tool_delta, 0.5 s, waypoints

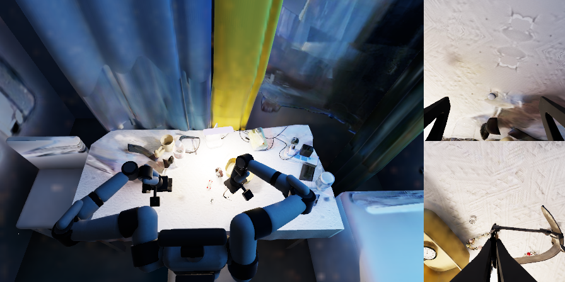R 124 1165 480, 0 100 -1, -79 -1 -61, 5. L -243 1096 442, -2 100 0, -100 -2 -6, 89. Camera 1267, 1 83 55, 100 -1 0

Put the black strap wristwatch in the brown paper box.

R457360512500499520495 L498501499
